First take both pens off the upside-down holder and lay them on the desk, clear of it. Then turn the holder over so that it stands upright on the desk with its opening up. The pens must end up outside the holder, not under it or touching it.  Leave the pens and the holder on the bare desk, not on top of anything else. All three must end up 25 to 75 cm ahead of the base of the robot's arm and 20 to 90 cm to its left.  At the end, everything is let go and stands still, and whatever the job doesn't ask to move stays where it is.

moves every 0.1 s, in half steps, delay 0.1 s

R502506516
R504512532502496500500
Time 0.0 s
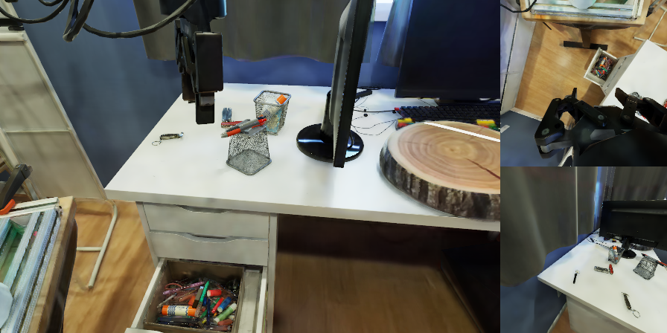C536 R481551344494599489465508593088e386439301

R512528575504492499500
R521542614506488497500
R525554648506486499500
R527564668508484501500
R531568678508484503500
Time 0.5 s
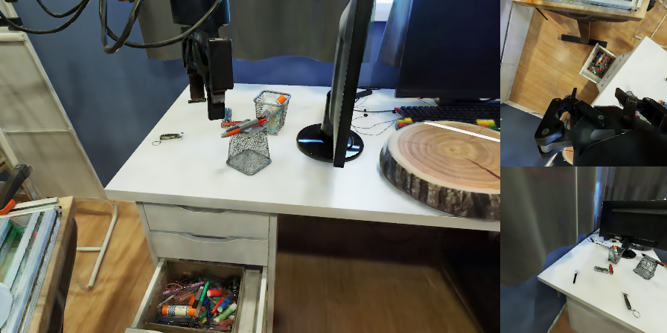C536 R482556358498599490457508590088e394439305

R535570679508484503500
R537572679508484503500
R541572676508484501500
R542572674506484499500
R542570674506484497500
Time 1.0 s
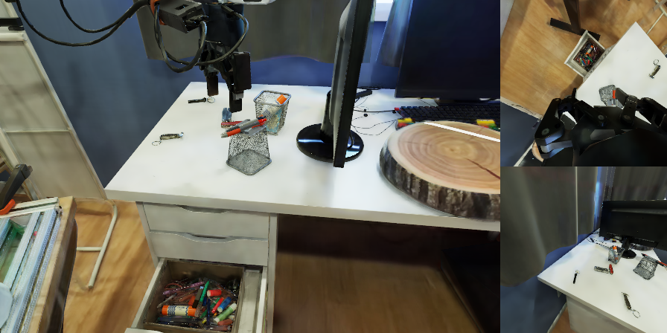C536 R486568388498600496447503585088e416441318

R542568670506484497500
R541566666506484497500
R535554635504488499500
R532542605504492499500
R526524565
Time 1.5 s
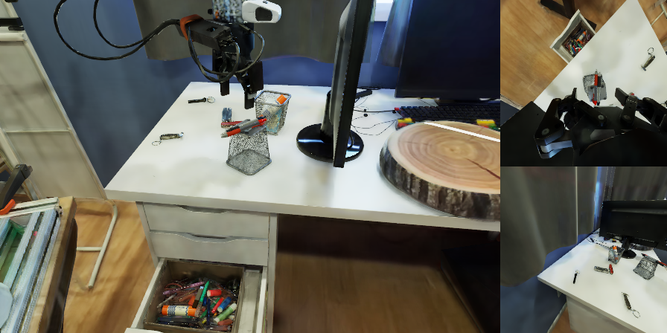C536 R491579416499600499438500578088e434451331

R521510536
R514500516
R509496507
R506494503
R504496501
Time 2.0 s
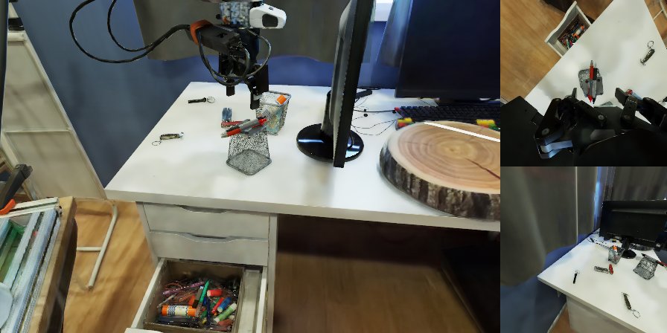C536 R493581422499600501437499578088e439455335

hold
hold
hold
hold
hold
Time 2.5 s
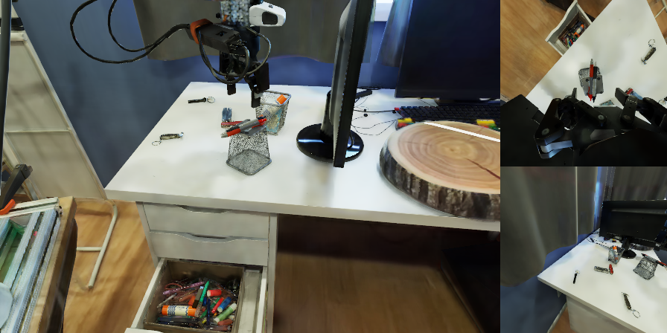C536 R494581422500600501437499578088e439455335

R493508495498500500461
R489516493498500500461
R476536485500498500463
R462554475500498500474
R458568471502496498484
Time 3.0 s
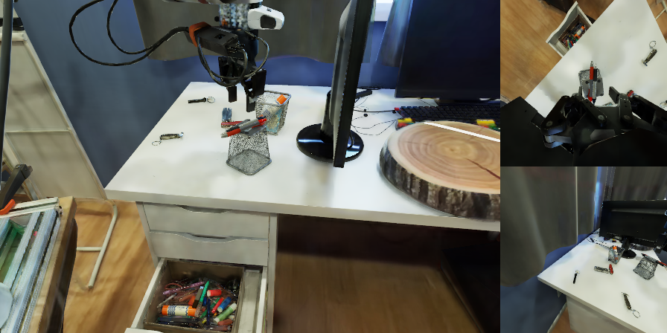C536 R491584421499600498437500577055e439456336

R460572473504498498494
R473564481
R486554488
R497538494
R502526498503500496500
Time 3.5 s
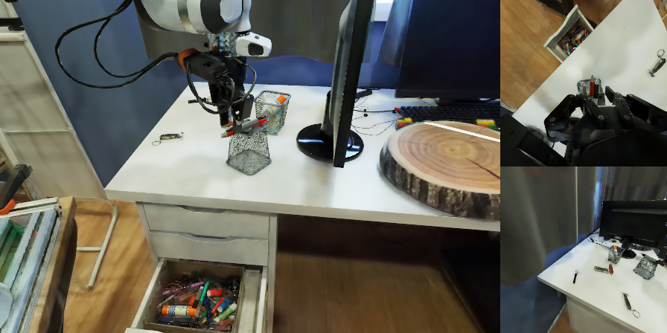C536 R486596417498600498436501577049e441458337

R502514500503500496500
R502508502505500495500
R502502502505500495500
R504502501506500497500
R504502499506500497460
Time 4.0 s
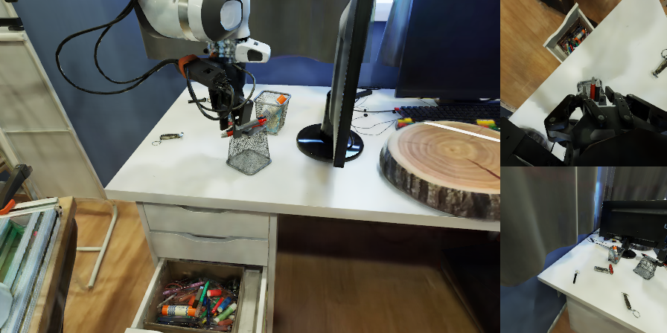C536 R486597417499600497436501577049e442459338

R504502499506500497460
R502502498504500498460
R498502496502500498465
R498498496502498500475
R496498497500498500479
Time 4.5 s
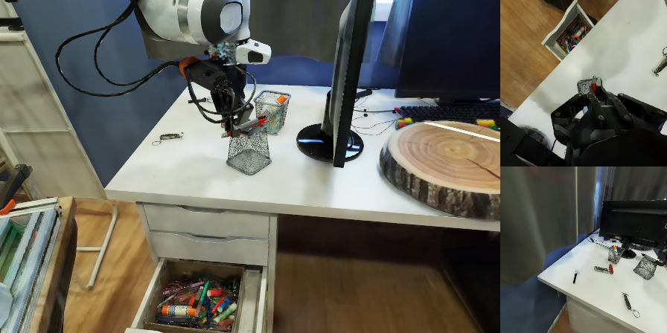C536 R487598418500600500436500577021e442459338

R495498495500498500479
R495498495500498500479
R497498494
R498498496
R499498496
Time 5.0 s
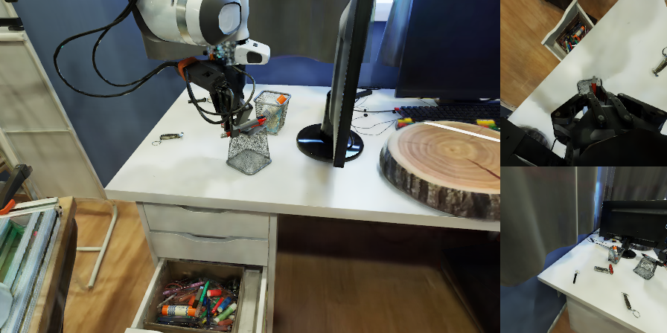C536 R486598417500600500436500577021e441458338

hold
R498482496
R495468495
R493452493
R491442493
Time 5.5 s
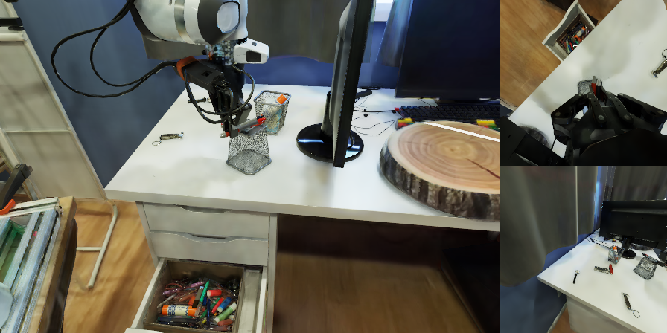C536 R486597417501600500435500576021e440458337

R489452493
R487466494
R487480496499502506490
R488488498497502506490
R490492499497502506490
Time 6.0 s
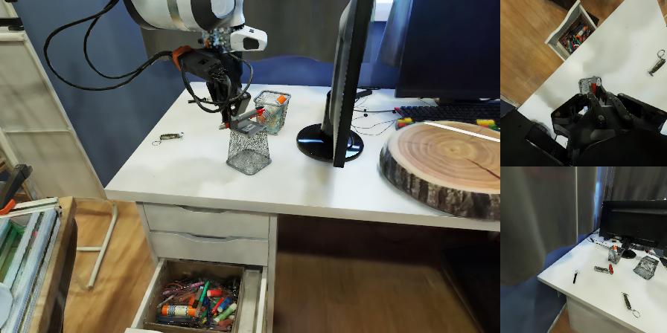C536 R486591416503600500435501576021e437454335

R494490503
R501492504
R505494505
R505496505
R502500504
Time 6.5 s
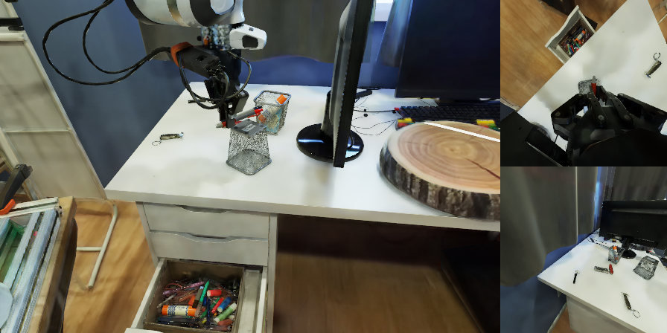C536 R484590416500600499435501576021e437454335

R501502504
R500504502
R500504502
R500504502
R500504502
R500504502
R500504502
R500504502
R500504502
R485506510502488500490
R472508516502474500490
R443522529502450500490
